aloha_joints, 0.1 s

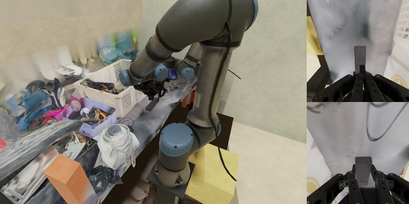R joints -44 -96 -148 -8 107 137, 309 -86 29, 0 42 -91, -100 -1 0, 38. L joints -115 -91 -130 -43 79 -117, 311 -20 78, 1 -21 -98, 100 2 0, 0. Camera -114 703 627, 40 -72 -57, -87 -49 1
[-2.014, -1.596, -2.273, -0.749, 1.381, -2.049, 0.00, -0.773, -1.668, -2.585, -0.140, 1.871, 2.395, 0.43]

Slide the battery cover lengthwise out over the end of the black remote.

[-2.018, -1.623, -2.289, -0.707, 1.381, -2.054, 0.00, -0.772, -1.680, -2.588, -0.124, 1.870, 2.396, 0.00]
